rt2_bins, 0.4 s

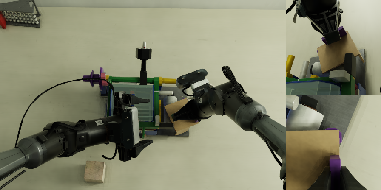R 312 -169 79, 24 11 -97, 38 -92 -1, 10. L 246 -29 156, 36 -80 -49, -87 -10 -48, 99. Camera 3 2 849, 42 -3 -91, 0 -100 4

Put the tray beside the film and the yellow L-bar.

0 126 133 128 127 129 92 255 128 128 128 128 128 128 0
